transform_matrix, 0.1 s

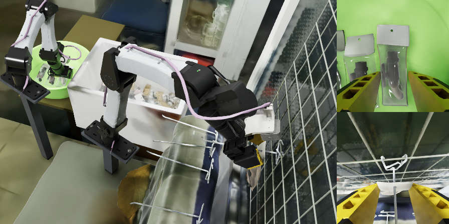R 12 -689 694, 25 -78 -58, -95 -32 1, 55. L 325 385 56, 36 13 -92, 43 -90 4, 54. Camera -490 -666 1300, 59 28 -76, 54 -83 12
right matrix: 0.192 -0.948 0.253 0.012 -0.543 -0.318 -0.777 -0.689 0.817 0.012 -0.576 0.694; gripper: 0.055
left matrix: 0.826 0.434 0.360 0.325 0.415 -0.900 0.132 0.385 0.381 0.040 -0.924 0.056; gripper: 0.054

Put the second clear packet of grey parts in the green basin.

right matrix: 0.181 -0.948 0.260 -0.001 -0.569 -0.317 -0.759 -0.646 0.802 -0.011 -0.597 0.687; gripper: 0.049
left matrix: 0.829 0.432 0.354 0.326 0.418 -0.900 0.119 0.384 0.370 0.050 -0.928 0.099
